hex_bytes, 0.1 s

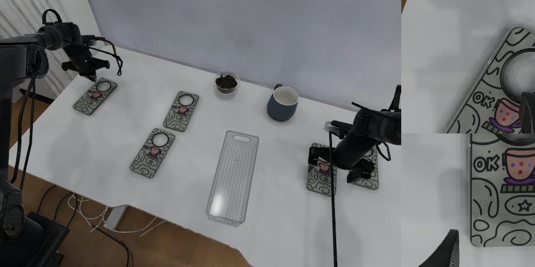R 354 651 296, -2 100 -4, 95 1 -32, 98. L -371 647 654, -3 98 22, 100 1 7, 0. Camera 713, 0 84 54, 100 0 0

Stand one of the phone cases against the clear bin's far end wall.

80F801881800800800002800800800800800800FFF
